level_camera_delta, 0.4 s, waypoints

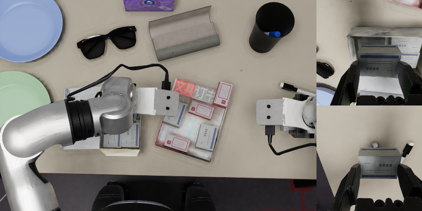R 276 810 175, 0 99 17, 3 -17 99, 48. L -65 814 199, -1 99 12, -7 12 -99, 48. Camera 905, 0 97 24, 100 0 0

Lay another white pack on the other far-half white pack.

R500500500500500500489 L481499503503496499489
